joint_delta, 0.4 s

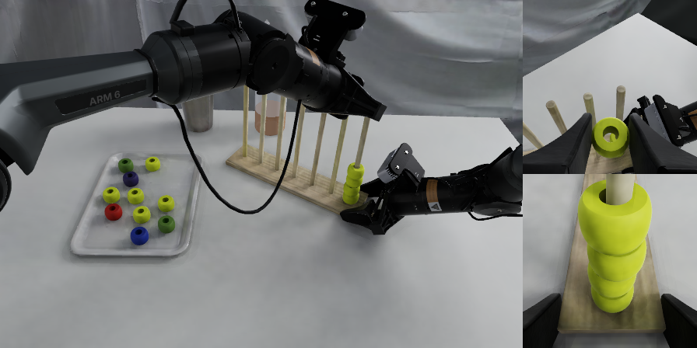R joints -15 131 -63 -89 -48 36, 432 -176 12, 39 72 -58, 87 -49 -2, 71. L joints -47 115 -102 1 26 -4, 417 -119 236, 61 -56 -56, -67 -74 0, 27. Camera -62 -20 513, 74 3 -67, 5 -100 2

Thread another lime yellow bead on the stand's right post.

R500500500500500500492 L489593323488589513485
